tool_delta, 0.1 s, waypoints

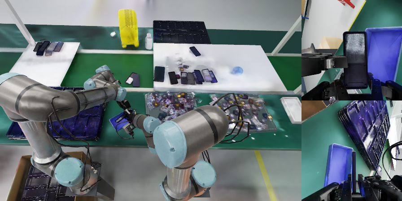R -132 917 508, -52 67 53, -47 -74 48, 18. L -120 935 552, 47 74 -48, -52 67 53, 52. Camera 1039, 2 82 57, 100 -3 0

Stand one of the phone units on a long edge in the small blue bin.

R500498501500500499482 L501501500500500500483
